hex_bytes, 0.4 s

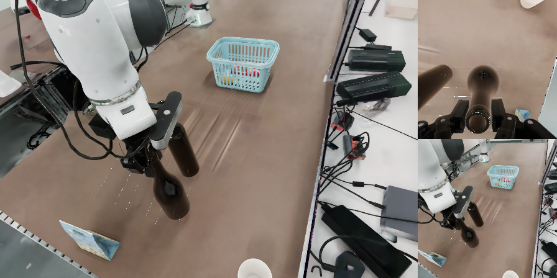R -184 437 315, -1 100 2, -20 2 -98, 30. Camera 742, -8 75 65, 99 11 0

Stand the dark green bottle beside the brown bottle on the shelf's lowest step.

7FF80489B7F77FD80BFFD
